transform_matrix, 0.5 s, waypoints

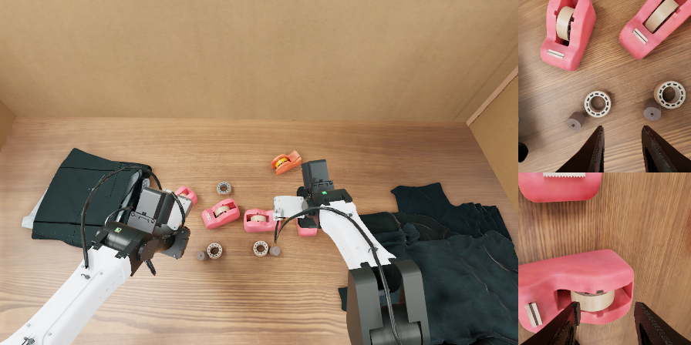R 421 -190 70, 38 3 -93, 93 3 38, 42. L 324 138 129, 37 -12 -92, -32 -95 -1, 29. Camera 68 -48 889, 49 -1 -87, 0 -100 2
right matrix: -0.041 0.926 0.376 0.421 0.999 0.033 0.027 -0.190 0.013 0.377 -0.926 0.070; gripper: 0.042
left matrix: 0.870 -0.322 0.373 0.324 -0.298 -0.947 -0.122 0.138 0.393 -0.005 -0.920 0.129; gripper: 0.029

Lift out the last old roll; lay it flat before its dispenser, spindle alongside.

right matrix: -0.024 0.931 0.365 0.421 1.000 0.017 0.020 -0.198 0.013 0.366 -0.931 0.066; gripper: 0.043
left matrix: 0.872 -0.319 0.371 0.323 -0.295 -0.948 -0.121 0.138 0.390 -0.004 -0.921 0.128; gripper: 0.030
